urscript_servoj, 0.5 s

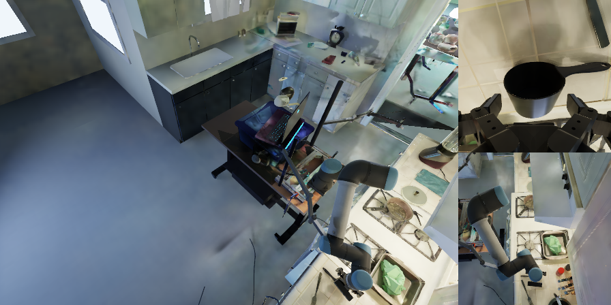R joints -242 -54 83 -108 -82 37, 451 -490 57, 3 23 -97, -98 17 1, 85. Camera 203 -1107 1412, -48 43 -77, 67 75 0
servoj([-4.2245, -0.9384, 1.4478, -1.8837, -1.4314, 0.6502])
rq_move(1)

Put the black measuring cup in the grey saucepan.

servoj([-4.2902, -0.7962, 1.2033, -1.5139, -1.2806, 0.5358])
